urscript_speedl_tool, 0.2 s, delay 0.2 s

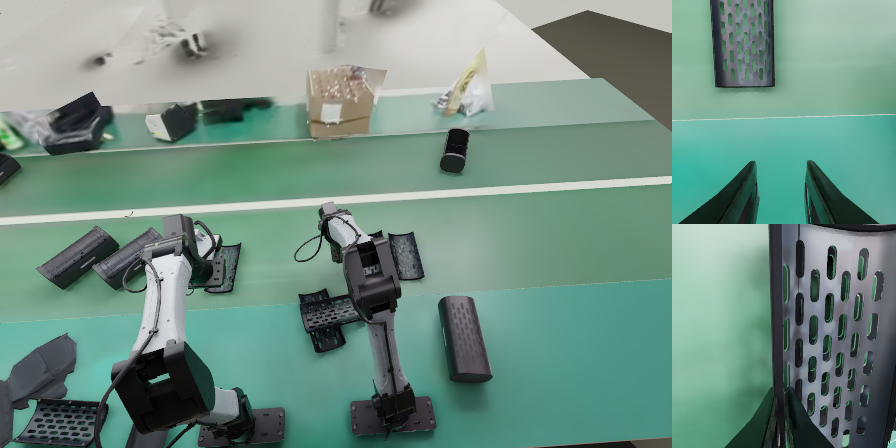R 38 855 566, 32 93 20, 94 -34 5, 7. L -334 707 407, -1 95 32, 100 0 4, 31. Camera 896, -2 77 64, 100 3 0

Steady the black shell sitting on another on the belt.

speedl(in_tool([0.001, -0.001, 0.005, 0.00, 0.00, 0.00]), a=5) # right
rq_move(255) # right
speedl(in_tool([0.029, 0.133, 0.042, -0.30, -0.15, 0.49]), a=5) # left
rq_move(172) # left
